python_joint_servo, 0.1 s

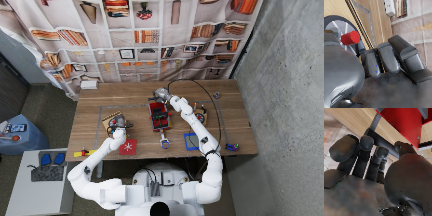R joints -7 -22 -47 -71 -41 6 26, 726 25 185, 19 31 -93, -96 -16 -24, 17, tips -45 -145 237, -44 -172 236, -11 -127 173, 11 -126 167, 23 -134 140. L joints 30 59 52 -107 98 -3 -43, 587 357 70, 35 86 -38, 93 -37 1, 37, tips -75 141 220, -74 190 222, -32 149 128, -13 151 125, 2 165 111. Camera -94 9 1419, 51 -2 -86, -4 -100 0
right.servo_j([-0.122, -0.384, -0.812, -1.233, -0.714, 0.102, 0.456])
right.gripper.move(0.017)
right.move_thumb(-0.045, -0.145, 0.237)
right.move_index(-0.044, -0.172, 0.236)
right.move_middle(-0.011, -0.127, 0.173)
right.move_ring(0.011, -0.126, 0.167)
right.move_little(0.023, -0.134, 0.140)
left.servo_j([0.532, 1.036, 0.903, -1.868, 1.705, -0.056, -0.754])
left.gripper.move(0.037)
left.move_thumb(-0.075, 0.141, 0.220)
left.move_index(-0.074, 0.190, 0.222)
left.move_middle(-0.032, 0.149, 0.128)
left.move_ring(-0.013, 0.151, 0.125)
left.move_little(0.002, 0.165, 0.111)

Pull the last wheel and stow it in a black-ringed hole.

right.gripper.move(0.000)
left.servo_j([0.529, 1.034, 0.906, -1.865, 1.710, -0.062, -0.759])
left.gripper.move(0.044)
left.move_thumb(-0.076, 0.140, 0.221)
left.move_index(-0.074, 0.191, 0.222)
left.move_middle(-0.032, 0.148, 0.128)
left.move_little(0.002, 0.166, 0.111)
